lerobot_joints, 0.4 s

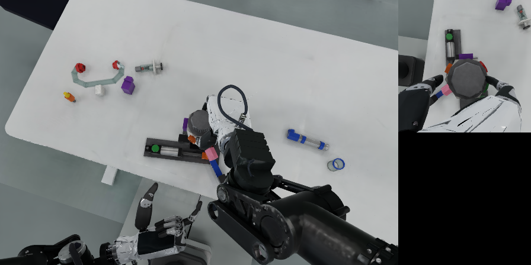R joints 112 -5 -34 91 -15 -23 -26, 409 50 192, -7 43 -90, 98 18 1, 61, tips 0 89 197, 0 177 206, -11 117 143, -31 122 144, -48 129 144. L joints 11 22 -26 -105 -64 -20 16, 246 41 166, 98 -6 19, 1 -95 -32, 93, tips 25 75 196, 26 190 207, 31 119 145, 50 121 142, 66 128 140. Camera 241 -21 760, 25 12 -96, 36 -93 -2
{"right_j1.pos": 112.4, "right_j2.pos": -5.5, "right_j3.pos": -33.7, "right_j4.pos": 90.7, "right_j5.pos": -15.4, "right_j6.pos": -22.6, "right_j7.pos": -25.7, "right_grip.pos": 65, "right_thumb_x.pos": -0.1, "right_thumb_y.pos": 89.1, "right_thumb_z.pos": 196.6, "right_index_x.pos": -0.5, "right_index_y.pos": 177.0, "right_index_z.pos": 206.4, "right_middle_x.pos": -11.0, "right_middle_y.pos": 117.1, "right_middle_z.pos": 143.2, "right_ring_x.pos": -30.5, "right_ring_y.pos": 121.8, "right_ring_z.pos": 144.2, "right_little_x.pos": -48.0, "right_little_y.pos": 129.4, "right_little_z.pos": 144.4, "left_j1.pos": 10.9, "left_j2.pos": 22.5, "left_j3.pos": -26.5, "left_j4.pos": -105.3, "left_j5.pos": -64.4, "left_j6.pos": -20.4, "left_j7.pos": 16.1, "left_grip.pos": 97, "left_thumb_x.pos": 24.7, "left_thumb_y.pos": 74.7, "left_thumb_z.pos": 195.7, "left_index_x.pos": 25.9, "left_index_y.pos": 189.9, "left_index_z.pos": 206.8, "left_middle_x.pos": 31.2, "left_middle_y.pos": 119.0, "left_middle_z.pos": 145.5, "left_ring_x.pos": 49.5, "left_ring_y.pos": 121.2, "left_ring_z.pos": 142.2, "left_little_x.pos": 66.2, "left_little_y.pos": 128.2, "left_little_z.pos": 139.7}

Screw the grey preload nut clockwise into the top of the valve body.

{"right_j1.pos": 115.3, "right_j2.pos": -3.8, "right_j3.pos": -41.3, "right_j4.pos": 78.4, "right_j5.pos": -37.1, "right_j6.pos": -2.0, "right_j7.pos": -2.6, "right_grip.pos": 71, "right_thumb_x.pos": -0.2, "right_thumb_y.pos": 89.6, "right_thumb_z.pos": 196.7, "right_index_x.pos": -0.5, "right_index_y.pos": 176.4, "right_index_z.pos": 206.4, "right_middle_x.pos": -11.0, "right_middle_y.pos": 117.1, "right_middle_z.pos": 143.2, "right_ring_x.pos": -30.5, "right_ring_y.pos": 121.8, "right_ring_z.pos": 144.2, "right_little_x.pos": -48.0, "right_little_y.pos": 129.4, "right_little_z.pos": 144.4, "left_j1.pos": 10.9, "left_j2.pos": 22.5, "left_j3.pos": -26.5, "left_j4.pos": -105.3, "left_j5.pos": -64.4, "left_j6.pos": -20.4, "left_j7.pos": 16.1, "left_grip.pos": 100, "left_thumb_x.pos": 24.7, "left_thumb_y.pos": 74.8, "left_thumb_z.pos": 195.8, "left_index_x.pos": 25.9, "left_index_y.pos": 189.8, "left_index_z.pos": 206.9, "left_middle_x.pos": 31.2, "left_middle_y.pos": 119.0, "left_middle_z.pos": 145.5, "left_ring_x.pos": 49.5, "left_ring_y.pos": 121.2, "left_ring_z.pos": 142.0, "left_little_x.pos": 66.2, "left_little_y.pos": 128.2, "left_little_z.pos": 139.7}
